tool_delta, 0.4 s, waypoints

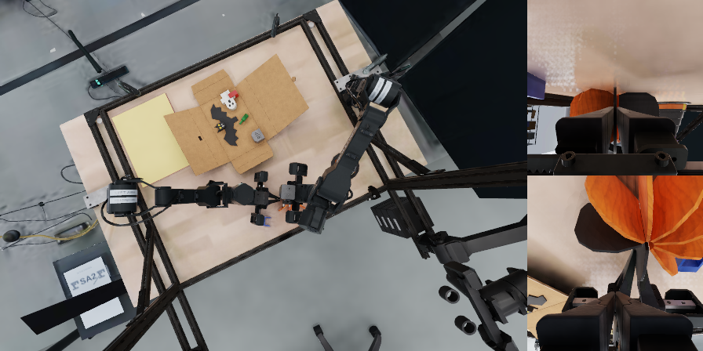R 62 774 12, -55 83 5, -8 1 -100, 0. L 43 839 -13, 88 47 -8, 9 1 100, 3. Camera 871, -1 100 9, 100 1 0

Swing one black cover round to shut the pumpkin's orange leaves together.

R507501510500500500500 L500500500500500500497
